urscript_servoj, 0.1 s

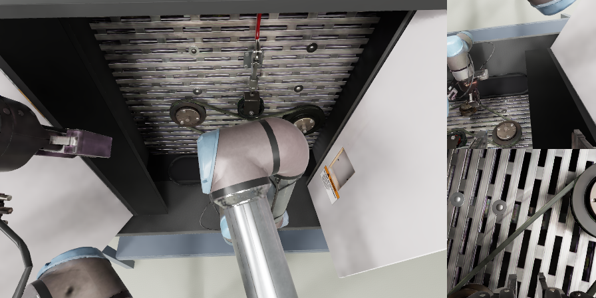R joints 110 -20 116 -269 -102 81, 567 70 220, 99 13 -11, 8 21 97, 24. L joints 49 -147 114 -79 -72 -36, 260 279 643, 48 0 -88, 2 100 1, 88. Camera 66 45 939, 57 4 -82, 6 -100 0
servoj([1.9185, -0.3517, 2.0166, -4.6926, -1.7780, 1.4122]) # right
rq_move(184) # right
servoj([0.8528, -2.5729, 1.9861, -1.3705, -1.2560, -0.6217]) # left
rq_move(0) # left

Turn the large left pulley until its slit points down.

servoj([2.1118, -0.4808, 1.9265, -4.5551, -1.9473, 1.3882]) # right
rq_move(166) # right
